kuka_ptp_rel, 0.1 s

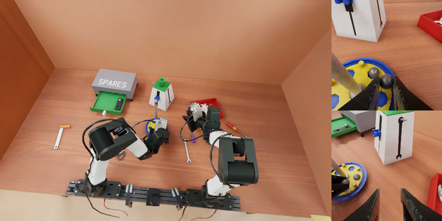R joints 3 91 35 21 -37 -22, 376 -132 122, 63 62 -46, 70 -71 -1, 27. L joints -52 113 36 45 -33 -20, 339 -16 49, 88 -19 -44, -21 -98 2, 17. Camera -132 -47 920, 55 3 -83, 9 -100 2

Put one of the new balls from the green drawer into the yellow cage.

R: GRIP(26.9)
L: PTP_REL {A1 0.03, A2 0.14, A3 -0.21, A4 0.08, A5 0.03, A6 0.00}
L: GRIP(1.5)
